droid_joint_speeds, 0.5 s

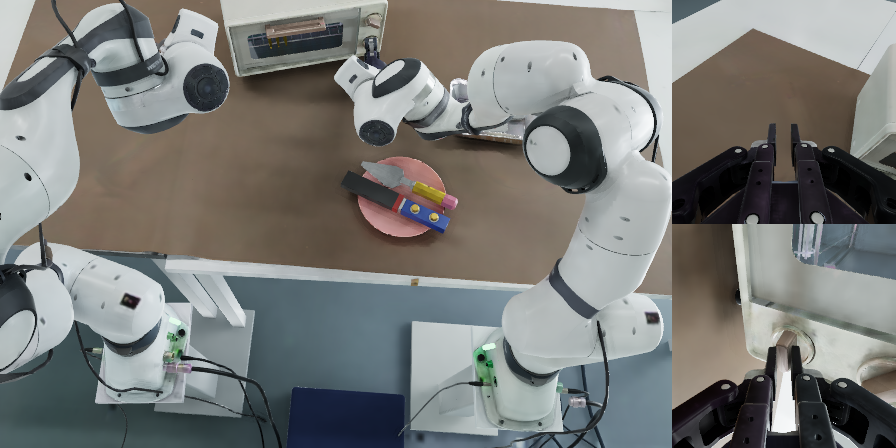R joints 4 30 32 -112 -128 134 35, 667 -46 73, 92 4 -39, 38 15 91, 13. L joints -20 -35 -4 -152 64 135 -97, 479 367 258, 67 47 -58, 57 -82 1, 15. Camera -223 -1 1111, 38 1 -92, 7 -100 2

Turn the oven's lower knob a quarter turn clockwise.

[-0.02, 0.00, 0.02, -0.02, -0.02, -0.01, 0.03, 0.63, 0.00, 0.00, 0.00, 0.00, 0.00, 0.00, 0.00, 0.82]
